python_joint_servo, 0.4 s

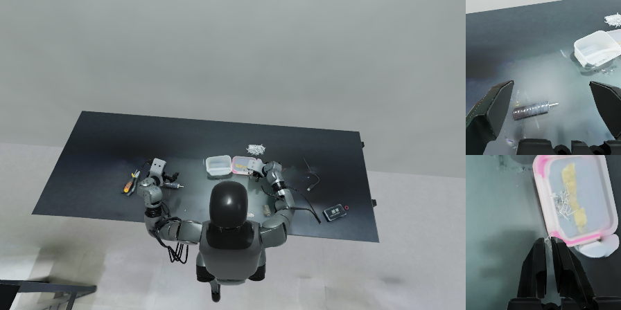R joints -58 -29 26 31 -12 25 67, 358 -106 41, 22 45 -86, 95 -30 9, 6. L joints -23 53 36 -24 -4 82 -67, 290 285 190, 75 -30 -60, -34 -94 4, 82. Camera -183 3 1197, 49 0 -87, 3 -100 2
right.servo_j([-1.008, -0.513, 0.456, 0.541, -0.213, 0.433, 1.161])
right.gripper.move(0.006)
left.servo_j([-0.397, 0.931, 0.629, -0.424, -0.076, 1.424, -1.173])
left.gripper.move(0.082)

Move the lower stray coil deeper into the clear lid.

right.servo_j([-0.983, -0.348, 0.323, 0.448, -0.198, 0.736, 0.904])
right.gripper.move(0.002)
